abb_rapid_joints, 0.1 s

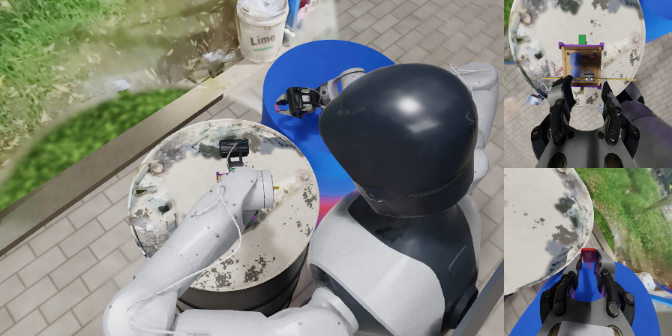R joints 5 -14 -20 -97 -41 -15 -3, 524 -290 129, 68 55 -48, 73 -54 42, 22. L joints -29 -46 11 -128 -20 41 -50, 359 43 238, 38 -31 -87, -63 -77 0, 50. Camera -13 398 1192, 36 -37 -86, -72 -70 0
T_ROB_R: MoveAbsJ [4.5,-14.4,-19.6,-96.5,-41.4,-15.2,-2.8], vmax, fine, tool0;
T_ROB_R: g_MoveTo 22.1;
T_ROB_L: MoveAbsJ [-29.1,-46.4,10.9,-128.0,-20.2,41.5,-49.7], vmax, fine, tool0;
T_ROB_L: g_MoveTo 50.0;

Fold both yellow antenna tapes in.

T_ROB_R: MoveAbsJ [3.3,-16.3,-18.4,-99.1,-24.1,-12.5,2.9], vmax, fine, tool0;
T_ROB_R: g_MoveTo 0.0;
T_ROB_L: g_MoveTo 50.6;
